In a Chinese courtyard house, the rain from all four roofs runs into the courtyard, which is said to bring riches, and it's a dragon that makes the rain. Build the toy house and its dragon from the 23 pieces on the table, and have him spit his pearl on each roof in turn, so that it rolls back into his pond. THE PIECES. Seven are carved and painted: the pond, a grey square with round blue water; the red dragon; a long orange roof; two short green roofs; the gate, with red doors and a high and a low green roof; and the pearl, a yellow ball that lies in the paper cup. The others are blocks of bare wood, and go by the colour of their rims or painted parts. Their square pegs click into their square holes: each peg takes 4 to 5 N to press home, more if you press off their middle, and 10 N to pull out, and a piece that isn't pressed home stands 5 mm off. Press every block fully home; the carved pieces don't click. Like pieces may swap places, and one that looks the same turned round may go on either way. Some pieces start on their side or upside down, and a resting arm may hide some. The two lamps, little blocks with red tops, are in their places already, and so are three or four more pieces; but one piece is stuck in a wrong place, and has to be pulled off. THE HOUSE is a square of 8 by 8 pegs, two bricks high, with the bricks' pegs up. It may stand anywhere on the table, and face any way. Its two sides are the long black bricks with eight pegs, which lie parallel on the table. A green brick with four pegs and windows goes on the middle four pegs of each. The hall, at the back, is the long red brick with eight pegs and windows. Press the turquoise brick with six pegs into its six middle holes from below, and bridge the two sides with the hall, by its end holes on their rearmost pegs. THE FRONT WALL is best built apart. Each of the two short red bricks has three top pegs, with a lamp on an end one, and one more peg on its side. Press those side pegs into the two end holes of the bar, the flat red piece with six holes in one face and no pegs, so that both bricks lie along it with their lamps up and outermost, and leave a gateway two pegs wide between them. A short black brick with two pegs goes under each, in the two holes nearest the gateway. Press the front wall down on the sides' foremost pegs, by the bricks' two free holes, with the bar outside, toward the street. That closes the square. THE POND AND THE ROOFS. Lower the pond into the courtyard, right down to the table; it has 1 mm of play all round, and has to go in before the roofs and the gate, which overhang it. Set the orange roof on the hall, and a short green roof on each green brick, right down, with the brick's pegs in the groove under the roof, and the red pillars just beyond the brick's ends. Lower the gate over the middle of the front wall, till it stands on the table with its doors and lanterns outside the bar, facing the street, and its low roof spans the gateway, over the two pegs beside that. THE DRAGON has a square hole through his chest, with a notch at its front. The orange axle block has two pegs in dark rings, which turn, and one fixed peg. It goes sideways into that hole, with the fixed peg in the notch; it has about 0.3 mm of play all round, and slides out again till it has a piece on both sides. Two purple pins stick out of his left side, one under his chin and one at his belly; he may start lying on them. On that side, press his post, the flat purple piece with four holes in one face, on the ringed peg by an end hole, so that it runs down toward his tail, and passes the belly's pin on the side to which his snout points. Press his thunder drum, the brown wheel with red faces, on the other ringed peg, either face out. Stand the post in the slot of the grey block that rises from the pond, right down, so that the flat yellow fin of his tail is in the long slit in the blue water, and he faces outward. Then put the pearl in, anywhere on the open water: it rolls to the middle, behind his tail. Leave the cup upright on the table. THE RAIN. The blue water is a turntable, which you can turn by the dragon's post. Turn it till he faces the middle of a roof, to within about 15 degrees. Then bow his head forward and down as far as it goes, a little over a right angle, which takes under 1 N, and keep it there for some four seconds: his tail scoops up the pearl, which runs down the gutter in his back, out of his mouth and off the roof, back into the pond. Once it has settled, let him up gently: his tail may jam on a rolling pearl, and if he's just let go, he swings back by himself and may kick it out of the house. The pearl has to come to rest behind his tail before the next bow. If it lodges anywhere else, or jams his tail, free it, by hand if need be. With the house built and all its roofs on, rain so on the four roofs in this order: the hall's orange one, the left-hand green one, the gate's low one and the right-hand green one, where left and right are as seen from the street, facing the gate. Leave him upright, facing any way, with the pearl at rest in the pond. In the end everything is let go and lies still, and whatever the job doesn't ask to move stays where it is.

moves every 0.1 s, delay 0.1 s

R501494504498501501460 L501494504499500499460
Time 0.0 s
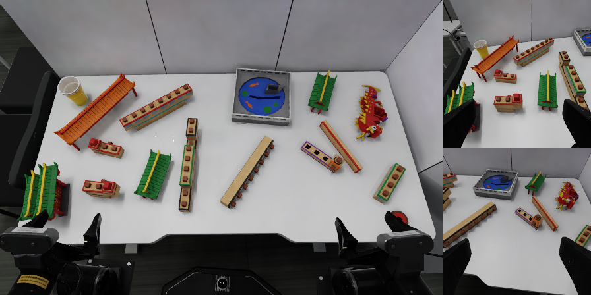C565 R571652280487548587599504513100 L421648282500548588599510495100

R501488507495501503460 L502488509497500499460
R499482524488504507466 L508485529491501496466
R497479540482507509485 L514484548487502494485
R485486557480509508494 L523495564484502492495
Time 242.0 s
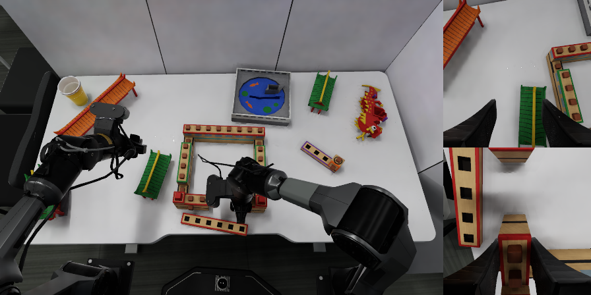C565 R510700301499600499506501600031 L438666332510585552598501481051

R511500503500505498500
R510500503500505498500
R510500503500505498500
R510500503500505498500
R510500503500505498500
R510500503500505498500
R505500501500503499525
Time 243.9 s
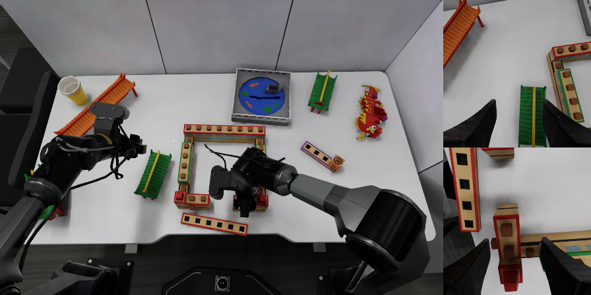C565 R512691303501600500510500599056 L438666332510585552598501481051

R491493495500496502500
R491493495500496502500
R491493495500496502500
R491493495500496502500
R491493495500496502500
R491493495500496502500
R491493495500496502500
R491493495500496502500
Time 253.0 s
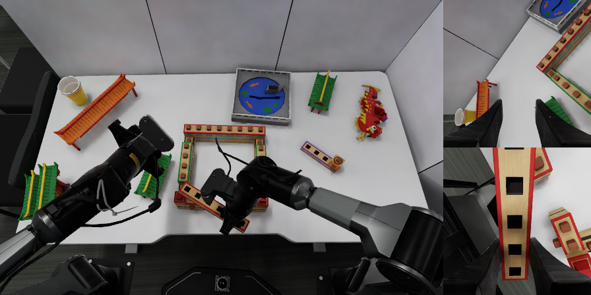C565 R503678288468593481557535575031 L461649328519558579546566440037

R494480511489524515490 L545504478521545517500
R495481509493517511490 L542508472520546518500
R496486505497509507490 L534514466519547518500
R497491502498504504490 L529518461519548519500
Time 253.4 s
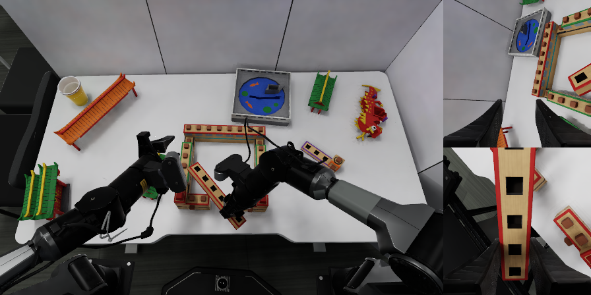C565 R502674291456588481565546561031 L473651320546549574506582443037

R498494500499502503490 L523523454518547518500
R499495500 L520527448517547517500
R498495499 L519527449515543513500
R499495499 L518526452512538510500
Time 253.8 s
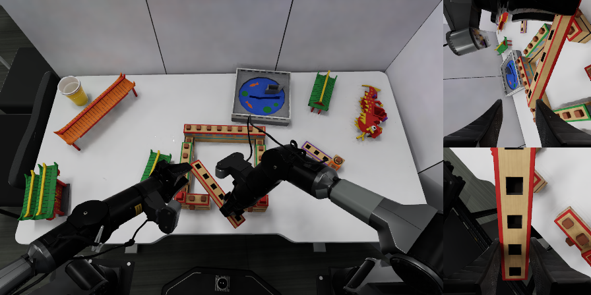C565 R502674291455587481565547560031 L480660305571548552465588467037

R499495499 L515518467508526506500
R498495499 L513514482503516504500
R498495500 L507509493500507502500
R498495500 L504506498
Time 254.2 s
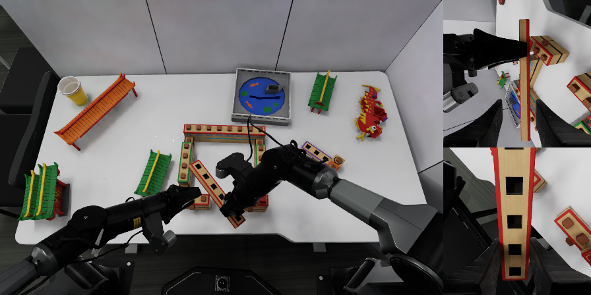C565 R502674291455587480565547560031 L484664297579548538454588484037

R498495499 L502503500
R498495500 L501503500
R498495500 L501503500
R498495499 L501503500
R498495500 L501503500
R498495500 L501503500
R498495500 L501503500
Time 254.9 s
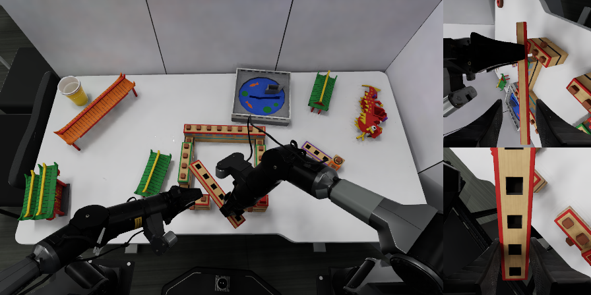C565 R502674291455587480565547560031 L484664297579548538454588485037

R498495500 L501503500
R498495499 L501502500
R499495500 L501502500
R499497500
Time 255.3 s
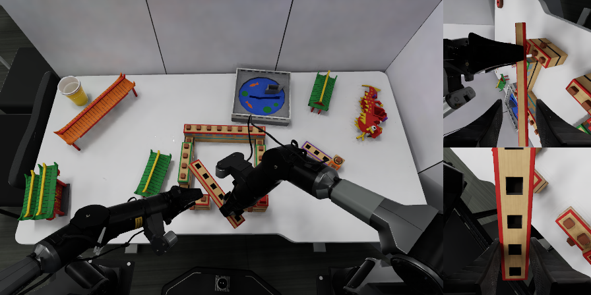C565 R501673291454587481565548559031 L484664297579548537454588484037

hold
hold
hold
hold
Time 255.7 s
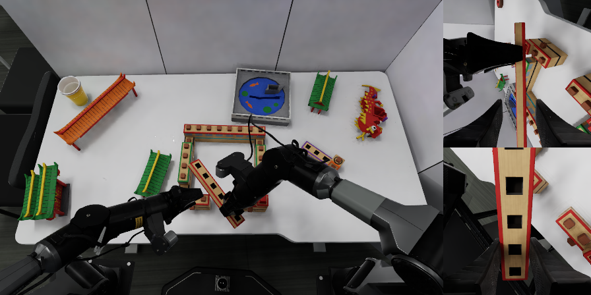C565 R501673291454587481565548559031 L484664297579548537454587484037

hold
hold
hold
hold
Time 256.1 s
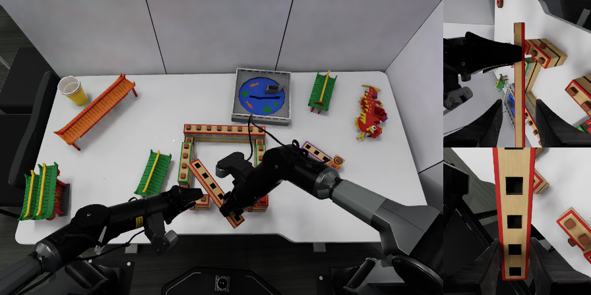C565 R501673291454586481565548559031 L484664297579548537455587483037

hold
L502502501
L505504501
L510508504499499500500
L514512506
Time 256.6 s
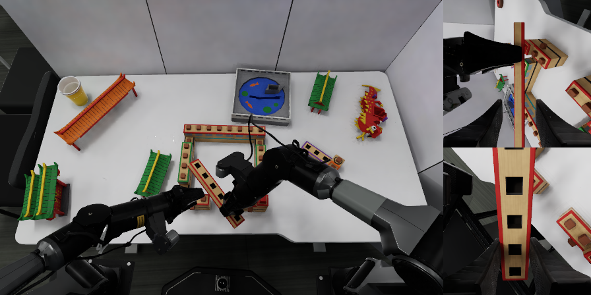C565 R501673291454586481565548559031 L486665297580548536455588483037

L515513510
L516512512
L517509512
L519507512
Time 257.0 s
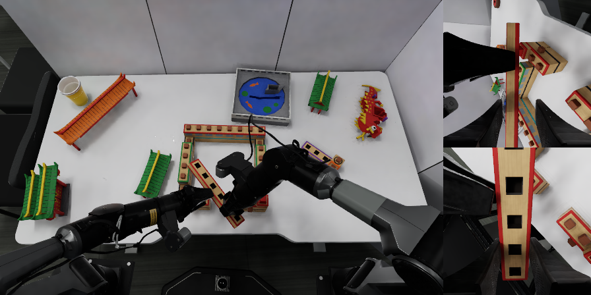C565 R501673291454586481565548559031 L491672299579550536454586480037

L516504510
L514501508
L509498505
L507496502
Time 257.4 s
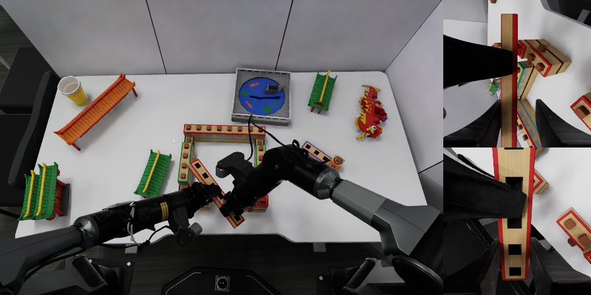C565 R501673291454587481565548559031 L495674302578551537453586480037

L505495501
L504495501
L504495501
L504495501
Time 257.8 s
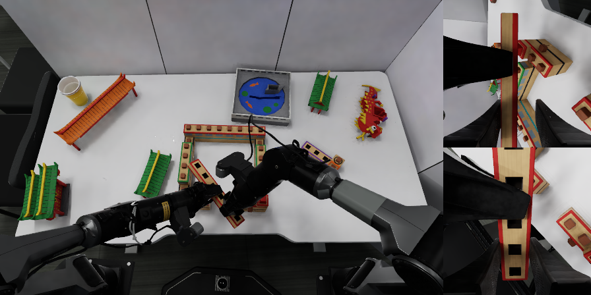C565 R501673291454587481565548559031 L495674302578551537453586480037

L504495501
L504495501
L504495501
L503496501
L502496500
L502496500
L502497500
L502497500
L502497500
L502497500
L502496500
L502497500
L501497501
L501498500
L501498500
L501498500
L501498500
L501498500
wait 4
L500498500
L500497500
L500497500
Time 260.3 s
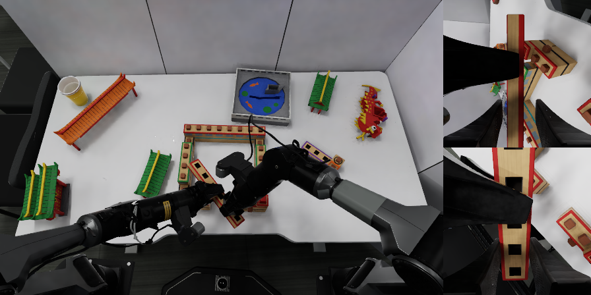C565 R501673291454587481565548559031 L496673302579549537455587481037

L500497500501500500500
hold
hold
hold
